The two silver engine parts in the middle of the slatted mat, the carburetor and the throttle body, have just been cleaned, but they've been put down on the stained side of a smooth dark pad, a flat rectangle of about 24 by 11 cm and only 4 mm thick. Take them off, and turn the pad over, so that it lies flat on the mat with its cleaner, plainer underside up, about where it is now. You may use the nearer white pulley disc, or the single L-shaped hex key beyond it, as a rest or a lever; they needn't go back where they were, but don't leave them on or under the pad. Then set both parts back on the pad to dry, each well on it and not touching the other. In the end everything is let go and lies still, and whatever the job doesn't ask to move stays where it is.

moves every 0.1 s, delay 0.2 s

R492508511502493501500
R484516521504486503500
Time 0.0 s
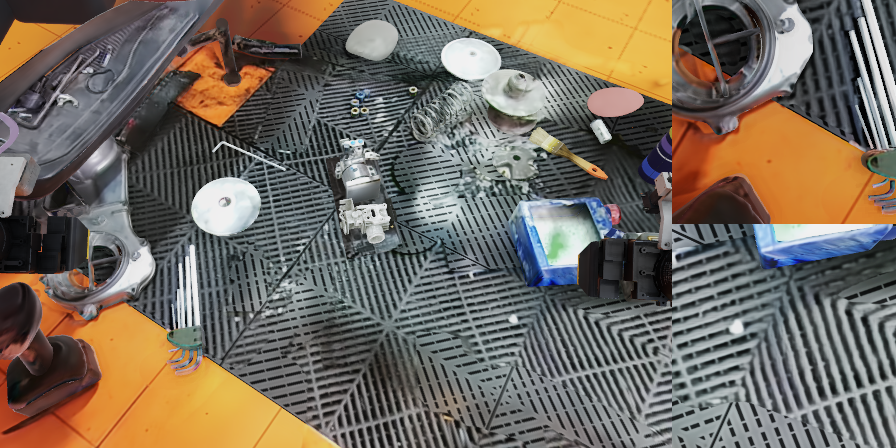C559 R590640313503589545600501493094 L411640323503590544600498496094

R484514520504486503500
R480512526507482504500
R477512532509479504500
R479511527507482504500
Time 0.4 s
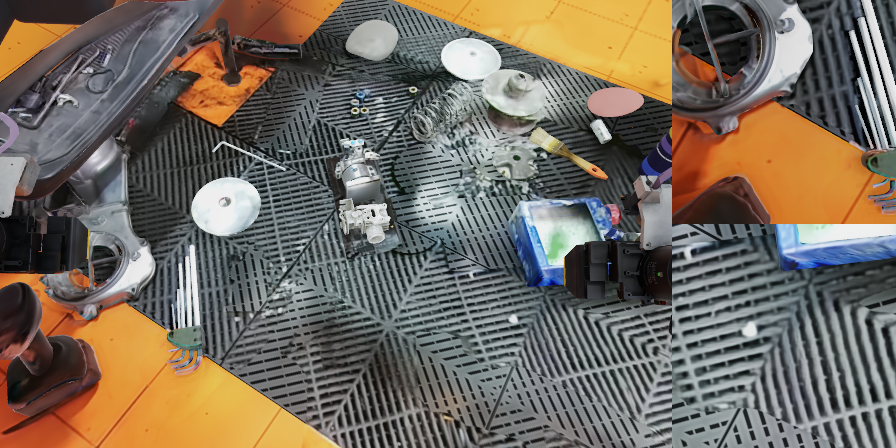C559 R588645316497589545600502501094 L411640323503590544600498496094

R477514530507481505500
R475513532509479505500
R479510526508482504500
R476512528508480505495
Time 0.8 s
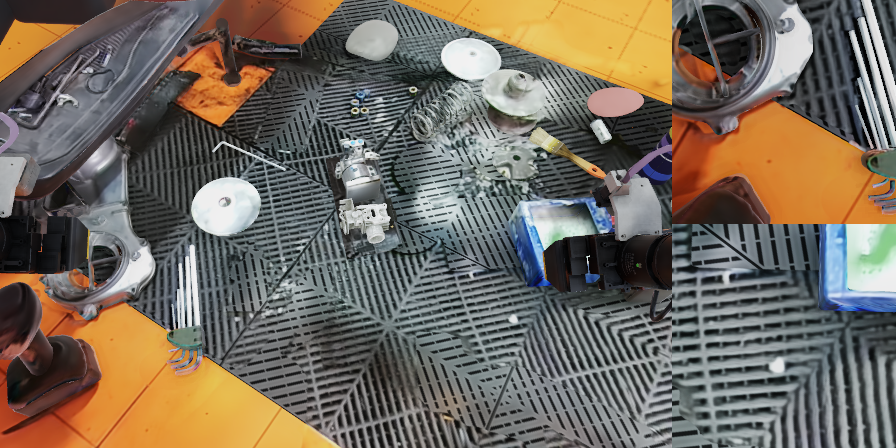C559 R583650323487587548598505517094 L411640323503590544600498496094

R474513531509478506495
R477510525507482505500
R475514527507480505500
R473514529509478506500
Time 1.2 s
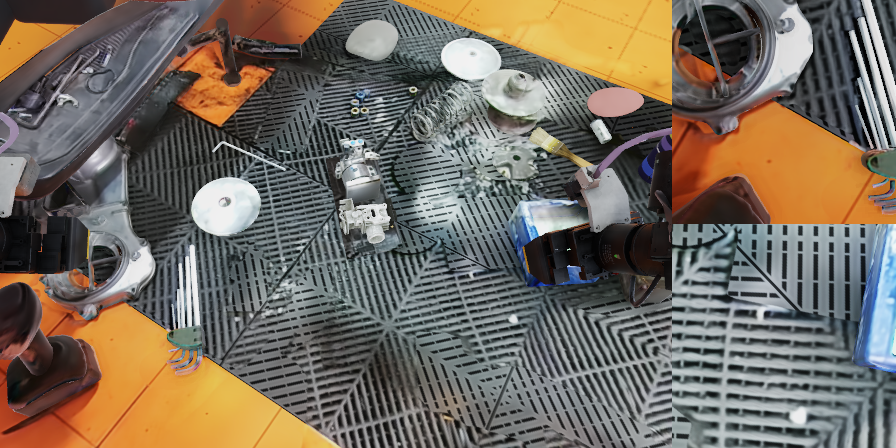C559 R578655331476584549594508534090 L411640323503590544600498496094

R477510523508481505500
R475513525507480506500
R472513527508478506500
R475509523507481506500
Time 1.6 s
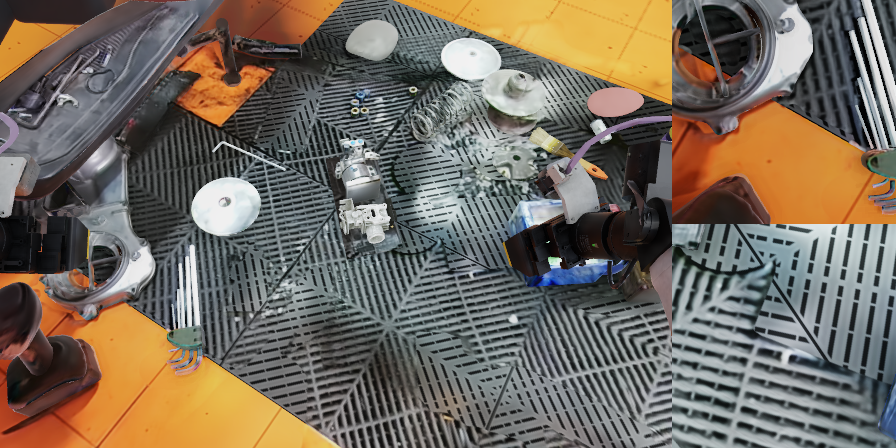C559 R572661338465581547587509549090 L411640323503590544600498496094

R474510526508480506500
R473508528510478507500
R476502524510482506500
R474505526510480506500
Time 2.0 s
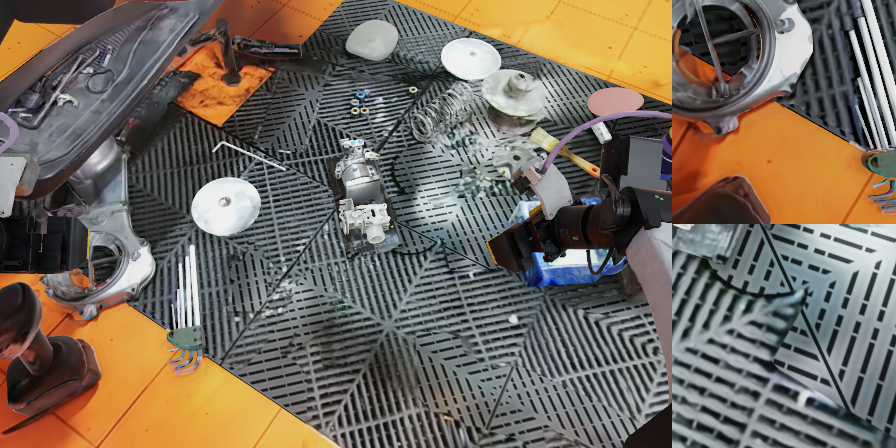C559 R567668345454578542577512562090 L411640323503590544600498496094

R472505527510478507500
R476501524509481506500
R474507524509479507495
R472509523509478507495
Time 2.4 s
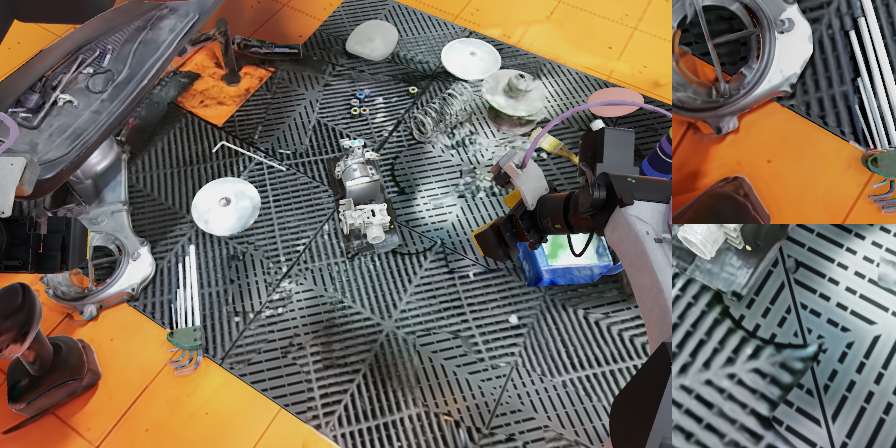C559 R562672351446574539567511574090 L411640323503590544600498496094

R476504520508482507500
R473508520507480507500
R472509521507478508500
R476504517506481507500
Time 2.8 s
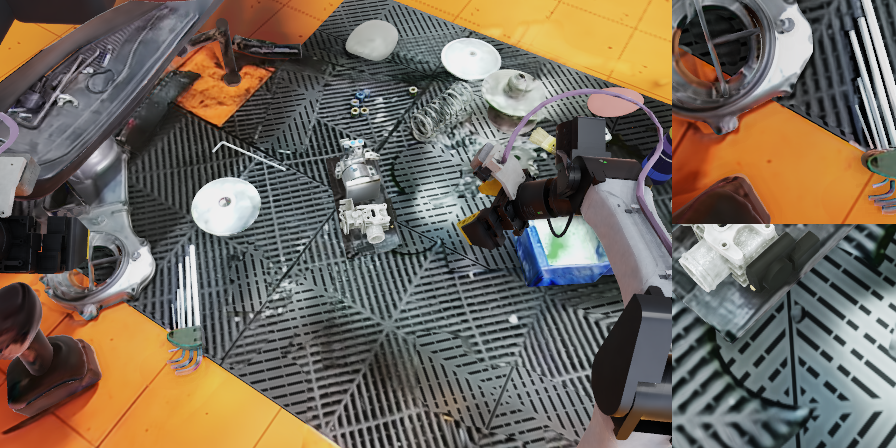C559 R556678360436570532551507586085 L411640323503590544600498496094

R473511514504480508500
R472513510502480508500
R476508508502483507500
R476512504500484507500
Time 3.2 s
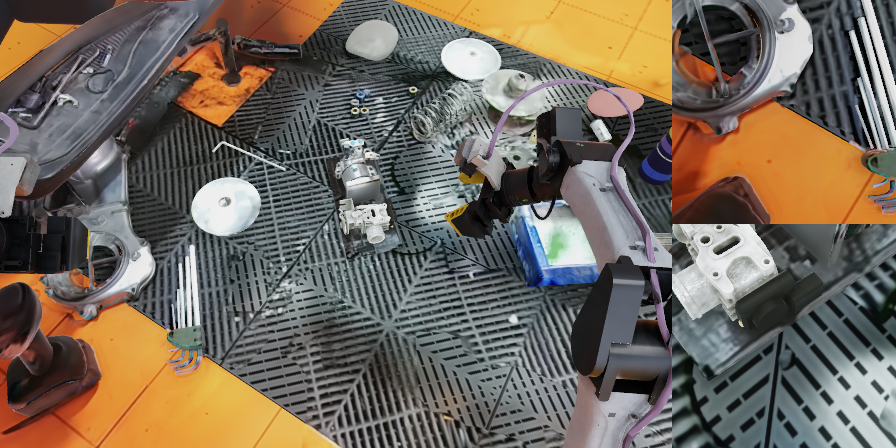C559 R551682369429566525536502593085 L411640323503590544600498496094

R477511499499486507500
R478509502499486507500
R480508498498489506500
R482507494497491506500
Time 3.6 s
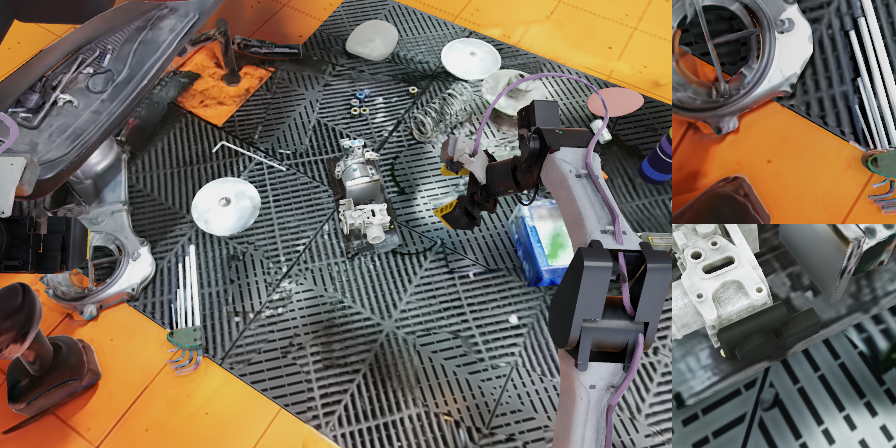C559 R547686373425564519524499597085 L411640323503590544600498496094

R483506491496492505500
R484504493497493505500
R484505495497494505500
R485507493495494505500
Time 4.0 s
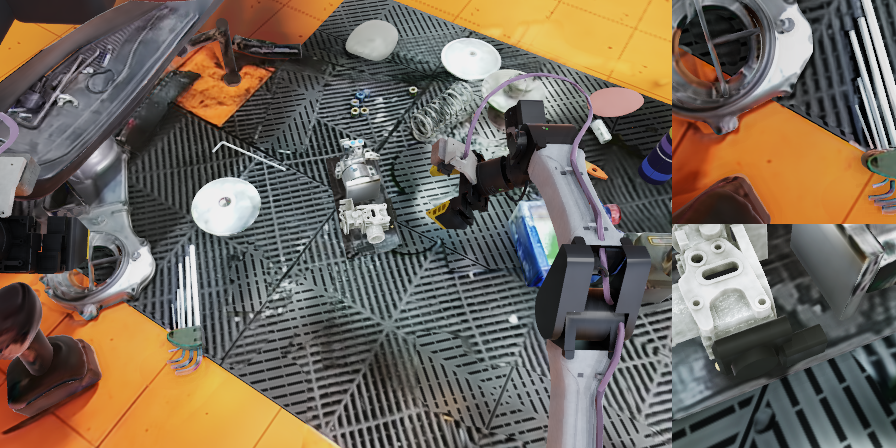C559 R543690375423563514515497599085 L411640323503590544600498496094

R486507494495495505500
R486506494496495505500
R488504492495496505500
R489501492496496505500
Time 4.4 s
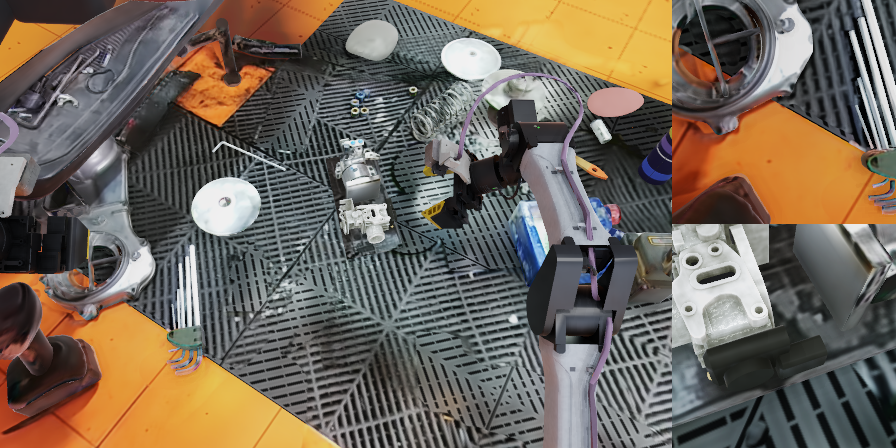C559 R541692376423563511512497599085 L411640323503590544600498496094

R490499493496497505500
R491499492496497505500
R491500492496498505500
R491500493496498505500
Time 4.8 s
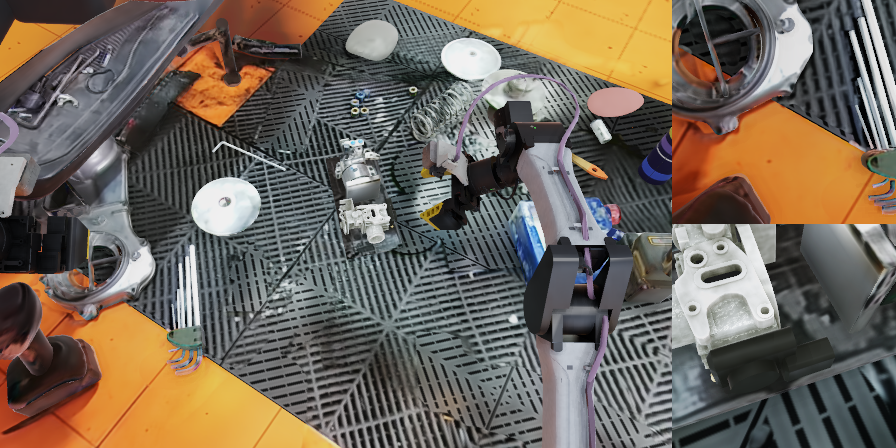C559 R541693376423563510510497599085 L411640323503590544600498496094

R492501493496498504500
R494502494496499503500
R497502497
hold
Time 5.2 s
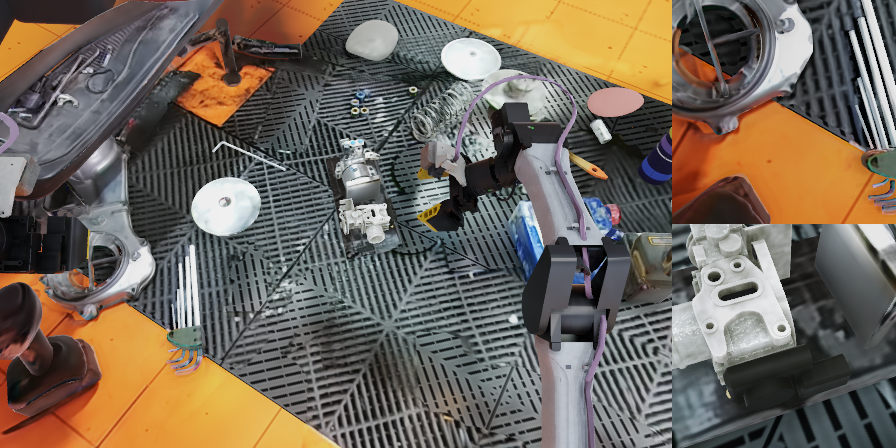C559 R539692375420560507508500600085 L411640323503590544600498496094

R501498501
hold
hold
hold
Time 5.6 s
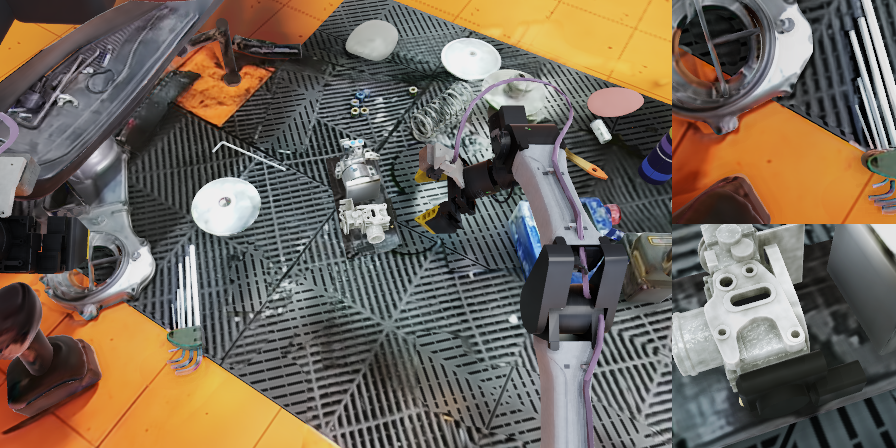C559 R538693374420559505508502600085 L411640323503590544600498496094

hold
hold
hold
hold
hold
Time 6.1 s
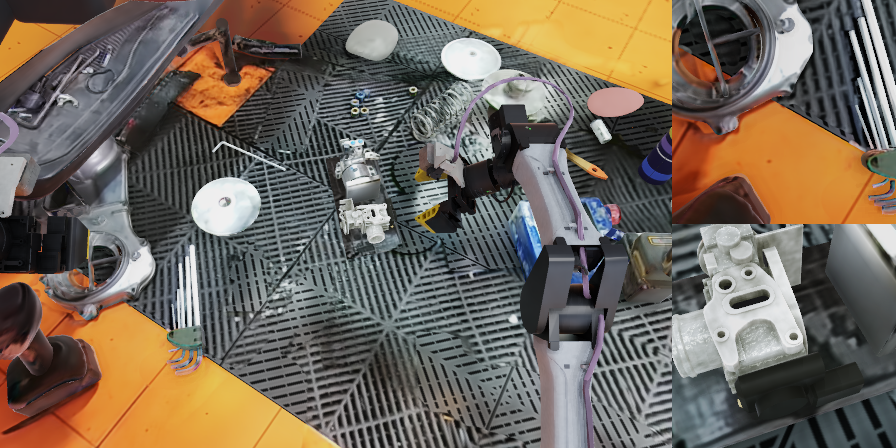C559 R538692374420559506508501600085 L411640323503590544600498496094

hold
R490509497500496500500
R479517494500492500500
R470523491500490500500
R463527488500488500500
R465523488500489500500
R470522491501491500500
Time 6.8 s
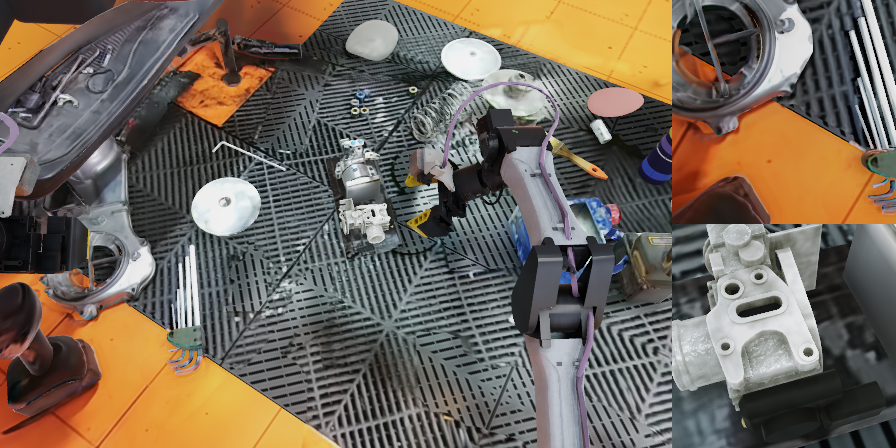C559 R533697373420559501502502600085 L411640323503590544600498496094

R475519494502493500500
R478516496503494500500
R480515496502495500500
R482517496501495500500
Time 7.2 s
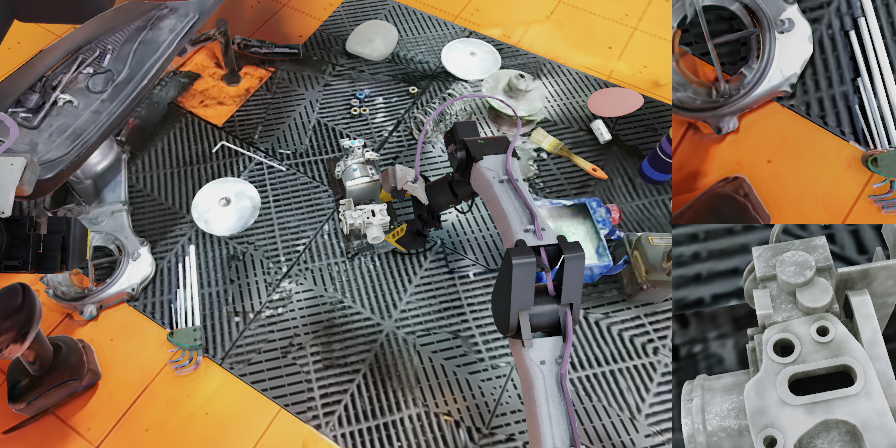C559 R523703370420559493493503600085 L411640323503590544600498496094

R488515497500497500500
R494510499
R497503501
hold
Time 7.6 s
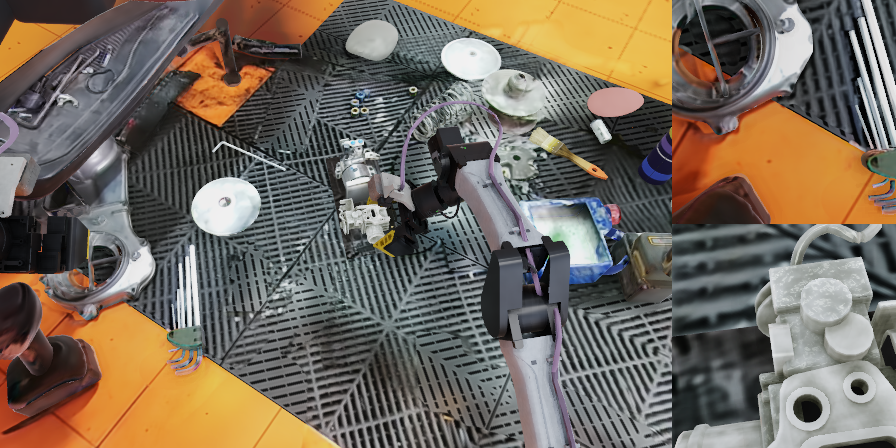C559 R518707368420559490490503599085 L411640323503590544600498496094

R498501500502499500460
R498501500502499500460
R499501497500499500460
R499501497500499500460
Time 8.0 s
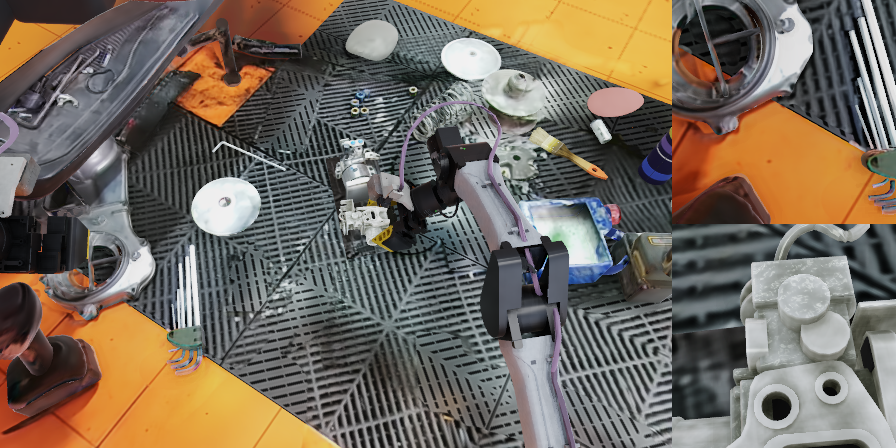C559 R518707369420559491490501599067 L411640323503590544600498496094

R499501497500499500460
R499501498500499500460
R500488494
R501476490
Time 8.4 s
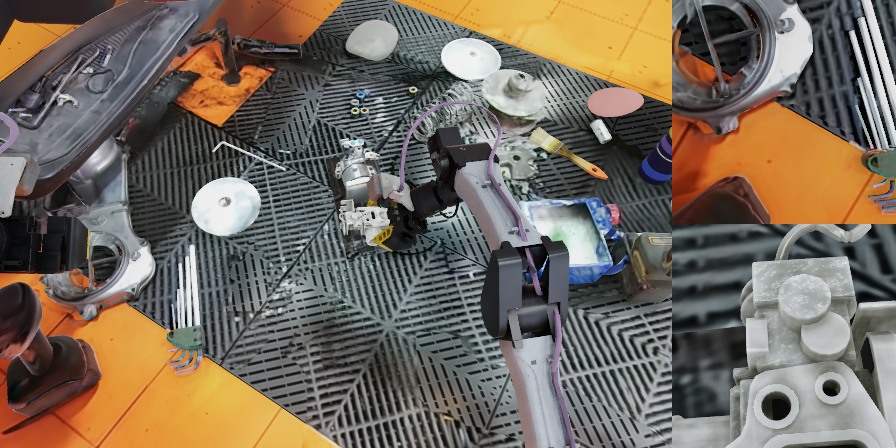C559 R518707369420559491489501599065 L411640323503590544600498496094

R501464486
R502452484
R501453489
R500454496503501501490
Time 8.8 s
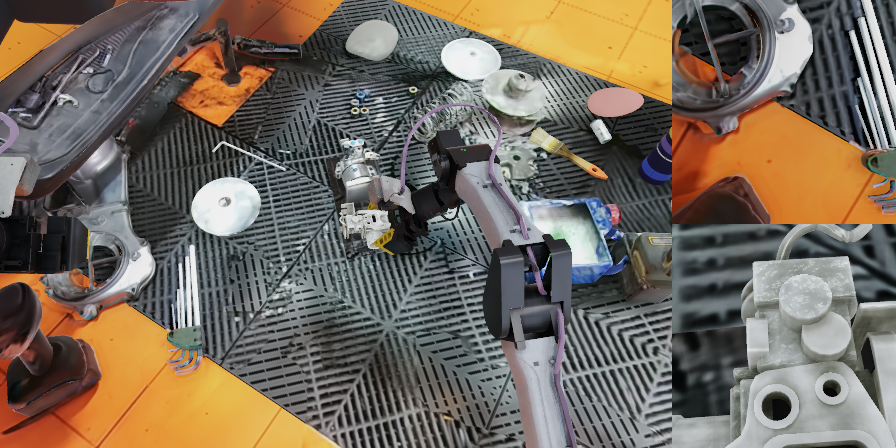C559 R519707367421560489488503599065 L411640323503590544600498496094

R499457502505501503490
R499461504506501503490
R498462504506501503490
R498462505506501503490
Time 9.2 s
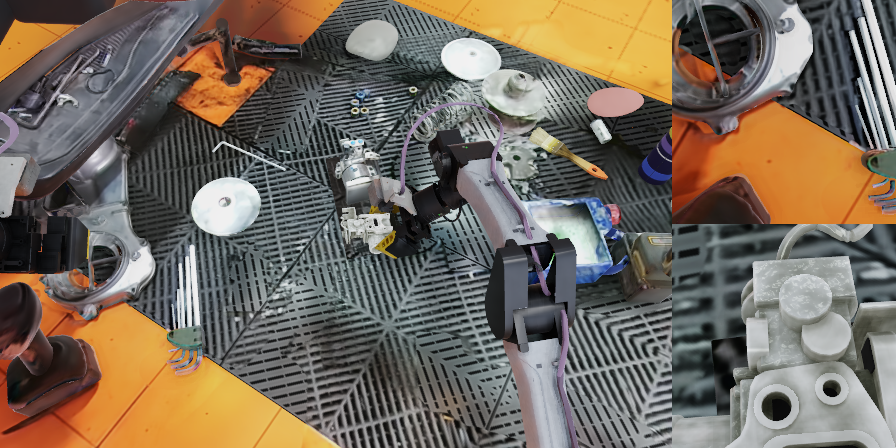C559 R519705364422561486488507599065 L411640323503590544600498496094

R498464505506501503490
R498470505505501503490
R498481504504500503490
R499493503
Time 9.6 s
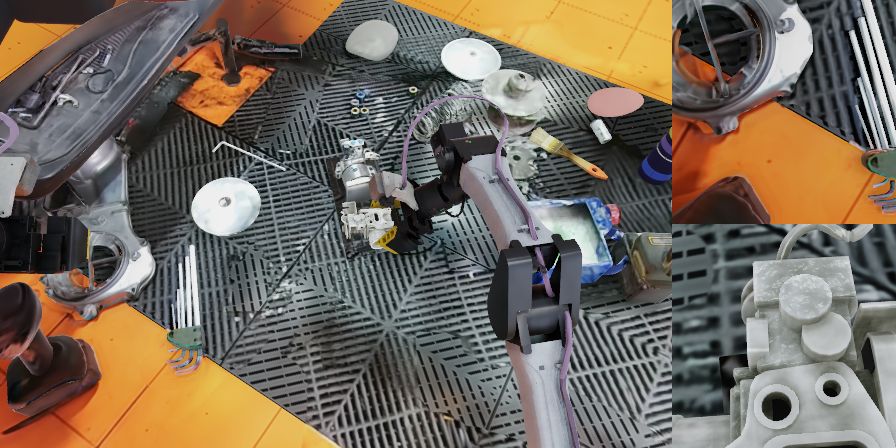C559 R519699364422561488488504599065 L411640323503590544600498496094

hold
R499504500
R499506500
R500506500
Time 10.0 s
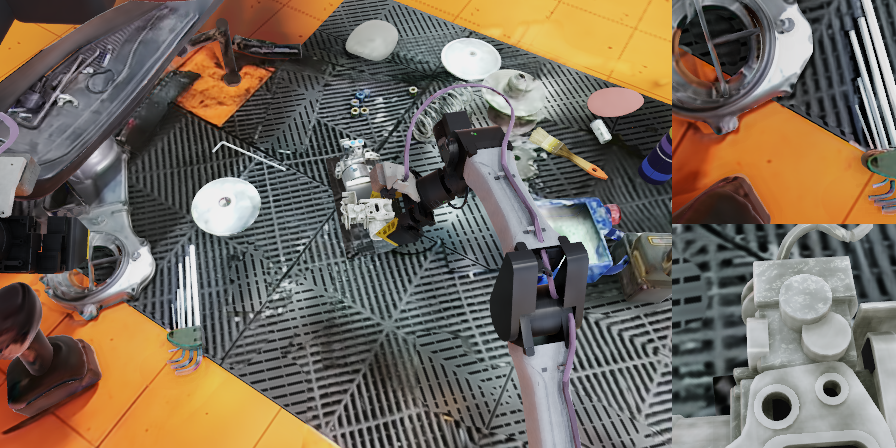C559 R519694365421561490488501599065 L411640323503590544600498496094

R500506501
R500507501
R501507501
R501507501
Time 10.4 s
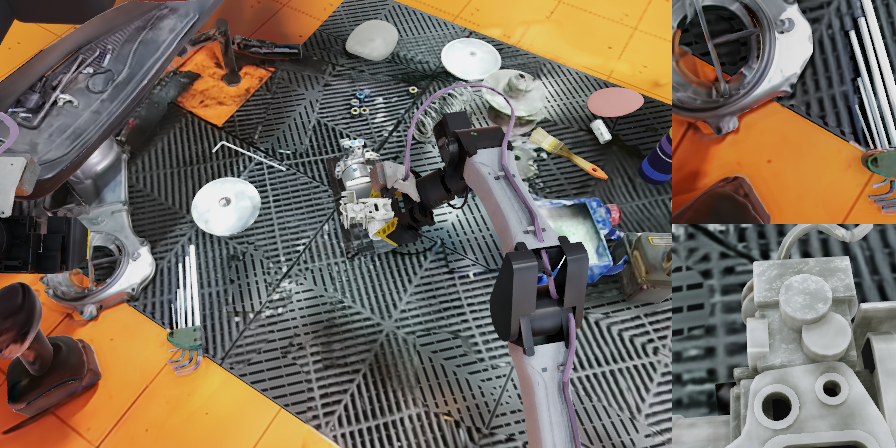C559 R518693365420560490488501599065 L411640323503590544600498496094

R500508500
R500507500
R500505500
R501504500
R501502500
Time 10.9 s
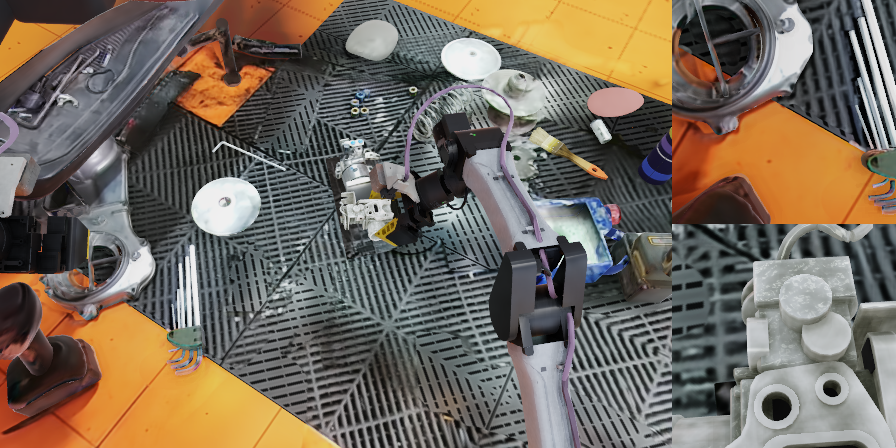C559 R518694365420559490488501599065 L411640323503590544600498496094

hold
hold
R494500497500508500490
R487499495500516500490
R483491494501523499490
